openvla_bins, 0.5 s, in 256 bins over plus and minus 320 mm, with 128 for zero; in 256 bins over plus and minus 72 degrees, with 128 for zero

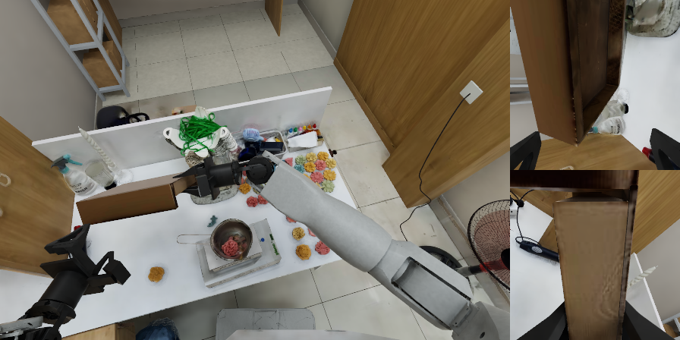R -192 34 644, -98 18 10, -19 -97 -15, 33. L -345 159 551, -2 -54 84, 21 82 53, 89. Base. Head 0 60. Camera 968, 0 -50 -87

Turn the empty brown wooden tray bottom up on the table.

127 130 128 165 122 125 0 128 129 128 127 127 129 255 128 128 128 128 128
